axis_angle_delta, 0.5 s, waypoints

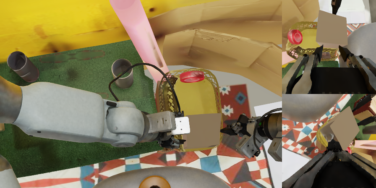R 260 -209 58, 10 52 -85, 62 63 46, 0. L 270 -95 60, -1 -54 -84, -100 1 1, 51. Camera 165 37 1111, 21 -2 -98, -10 -100 0

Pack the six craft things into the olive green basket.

right position: -0.2 1.1 -2.1; rotation: 1.00 -0.03 0.06 1.6
left position: -0.4 -0.8 -2.2; rotation: -0.96 0.03 -0.29 1.2; gripper: 5.0
